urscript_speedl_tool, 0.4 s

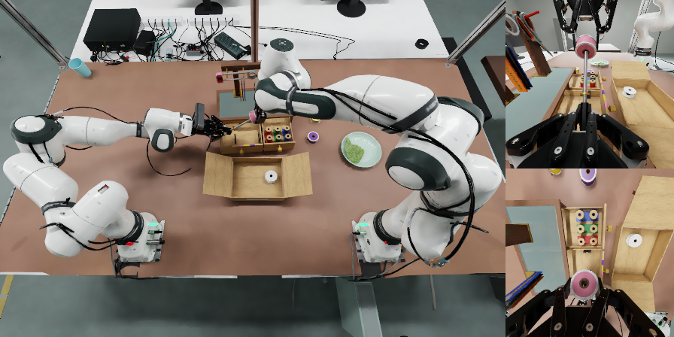R 8 799 555, -19 98 -2, 7 0 -100, 58. L -126 899 543, 90 43 7, 7 0 -100, 18. Camera 1027, -1 93 37, 100 1 0

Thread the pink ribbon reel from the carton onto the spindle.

speedl(in_tool([-0.010, 0.001, 0.011, -0.02, -0.01, 0.01]), a=5) # right
rq_move(204) # right
speedl(in_tool([0.000, 0.000, -0.001, 0.00, 0.00, 0.00]), a=5) # left
rq_move(254) # left
